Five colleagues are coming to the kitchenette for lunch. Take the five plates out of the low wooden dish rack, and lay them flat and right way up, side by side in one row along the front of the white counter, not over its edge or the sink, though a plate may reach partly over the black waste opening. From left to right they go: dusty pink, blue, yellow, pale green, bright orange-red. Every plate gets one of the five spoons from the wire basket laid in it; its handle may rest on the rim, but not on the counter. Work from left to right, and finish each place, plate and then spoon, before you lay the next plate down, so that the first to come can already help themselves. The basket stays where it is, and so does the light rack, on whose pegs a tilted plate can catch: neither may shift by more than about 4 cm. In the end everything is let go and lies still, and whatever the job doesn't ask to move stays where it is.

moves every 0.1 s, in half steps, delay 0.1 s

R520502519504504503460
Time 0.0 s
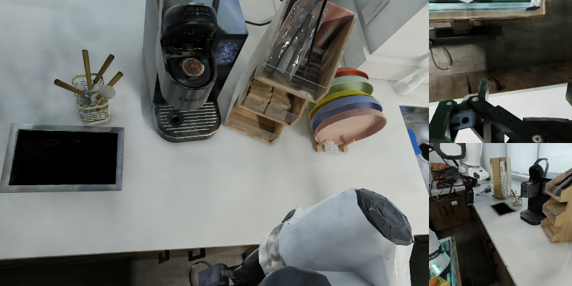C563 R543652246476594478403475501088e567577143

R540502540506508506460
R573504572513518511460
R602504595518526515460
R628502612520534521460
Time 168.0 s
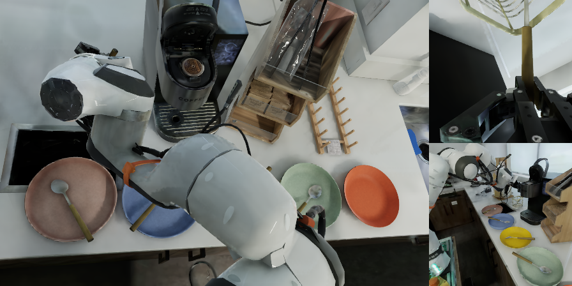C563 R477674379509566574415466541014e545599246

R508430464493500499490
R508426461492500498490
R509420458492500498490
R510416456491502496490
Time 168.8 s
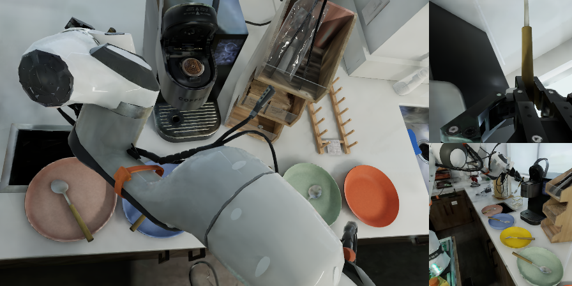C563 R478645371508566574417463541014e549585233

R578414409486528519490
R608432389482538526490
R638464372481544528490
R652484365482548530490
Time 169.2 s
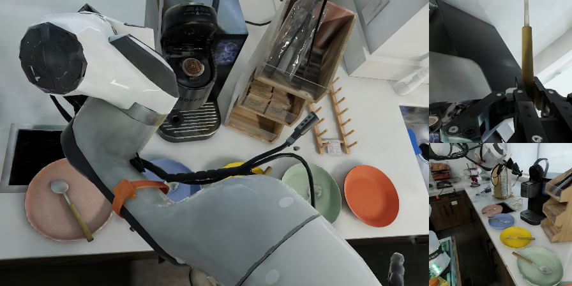C563 R488633362510571570428457554014e551577221

R656504364486550533490
R655514367489550534490
R655520374490550533490
R653522380490550533490e489484355
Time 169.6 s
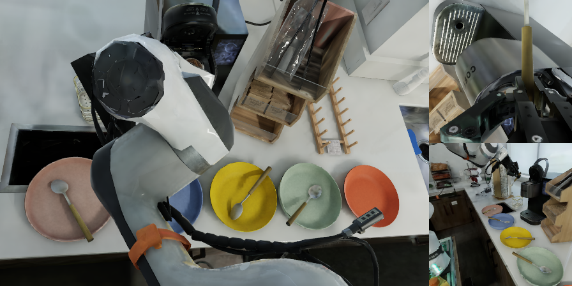C563 R512633345515579560453453574014e551569199

R650524386492548532490e494494373
R642526393492546532490
R632532400492546532490
R626536406492546532490
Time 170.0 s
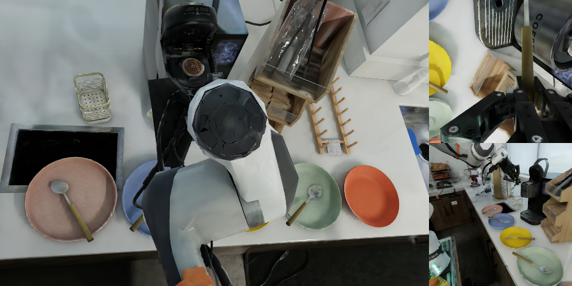C563 R540637329519584551483452586014e550567181

R623540412492546532490
R625542416492548532490
R630542422491548530490
R633544427492548527490
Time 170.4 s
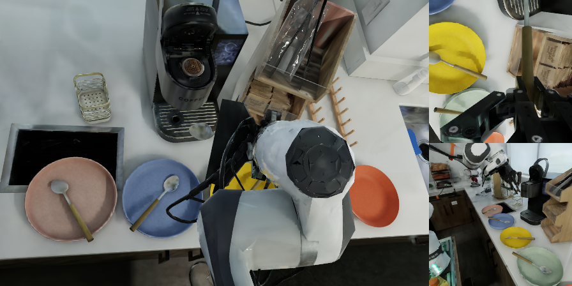C563 R564644316518588543515454588014e551568170

R634544433492550527490
R635546438492550527490
R636546444494550526490
R637546450494550526490
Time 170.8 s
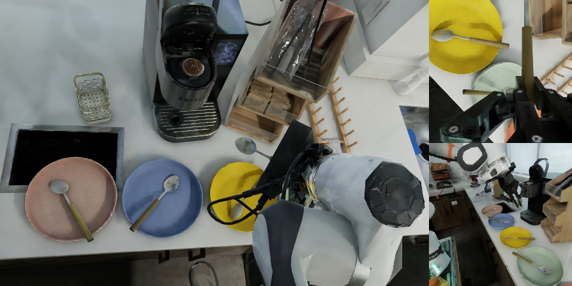C563 R592652303518592535548461578014e552569167

R639548458497550527490
R642552468498552526490
R646560479500552525490
R650564491502552524490
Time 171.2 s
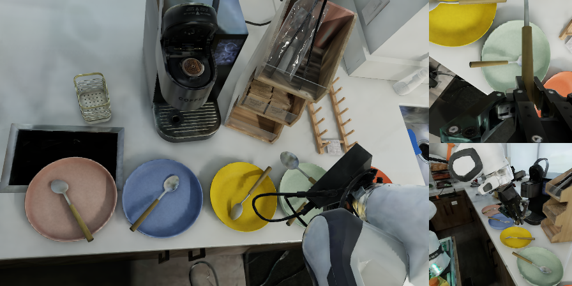C563 R616660291516594529573469560014e554568171

R657568503505552525490
R662568512506552524490
R669570521506554524490
R672576527508554523490
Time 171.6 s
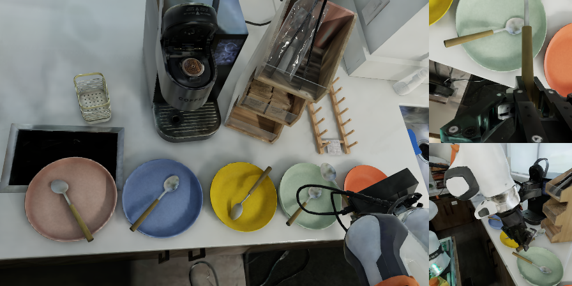C563 R636669285514595528589476538014e560567179

R671584534509554525490
R672594540512554526490
R660606547512554526490
R650616553513550525490
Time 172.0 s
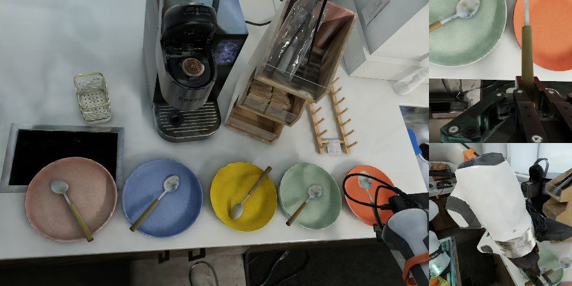C563 R662682282510595530599489502014e574569195

R609616554511538519490
R576612556508526514490
R543598554507510508490
R523584554506500503490
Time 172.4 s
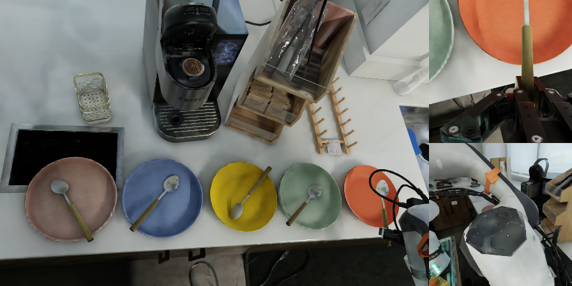C563 R675696282509595531598497481014e584575208

R513556552505494502490
R508532548505492502490
R507516546504492500490
R506506545504492500490
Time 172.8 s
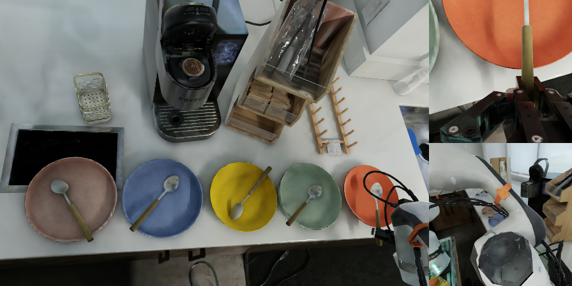C563 R676704283508595531598499478014e588578213

R505506543504492500514
R504508541504492500513
R504510537504492500513
R505512525503494501505
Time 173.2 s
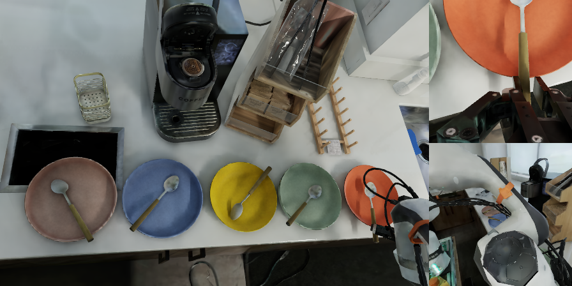C563 R676704287508594533598498480024e589579214

R504510511
R504504503
hold
R496496497
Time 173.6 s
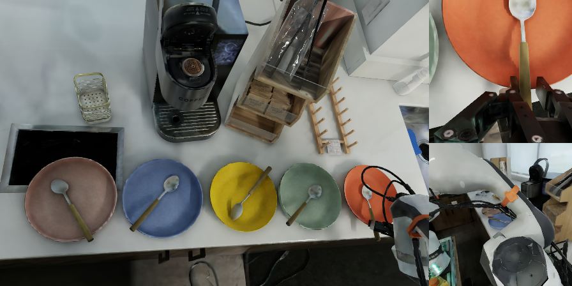C563 R678706289508594533598498482027e591580216

R495494498
R492496498
R492496498
R492496498
R494496497
R494496497
R494496497
R494496497
R495496496
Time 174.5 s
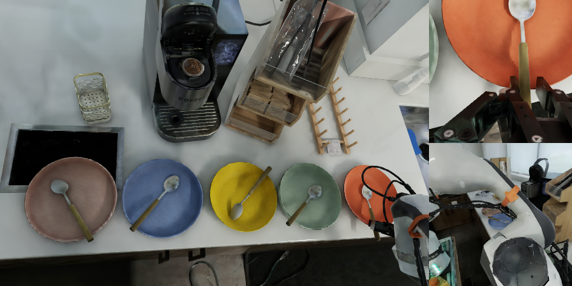C563 R678705289507594534598499482027e591580216

R495496496
R495498496
R497500495
R498502496
